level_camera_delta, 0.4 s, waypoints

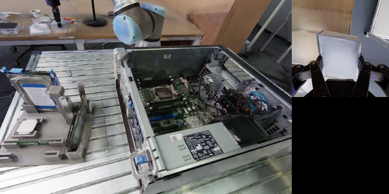R -532 421 1012, 1 100 0, 40 -1 -92, 65. Camera 418, 9 72 69, 99 -12 0

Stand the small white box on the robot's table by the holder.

R546455371500453501460
